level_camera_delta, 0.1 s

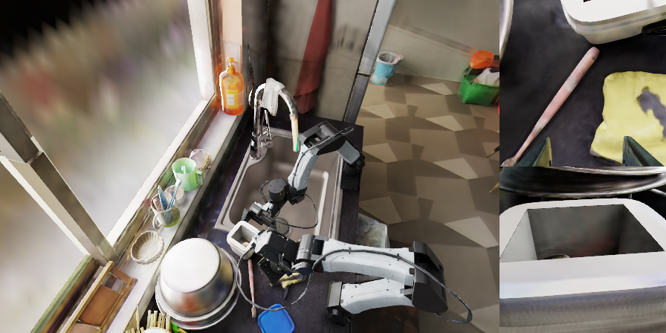R 3 929 524, -62 16 -77, -78 -1 63, 89. L 54 866 384, -35 88 32, 74 5 67, 42. Camera 982, 0 74 68, 100 0 0

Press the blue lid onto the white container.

R495504501496499501460 L513507476492505502542
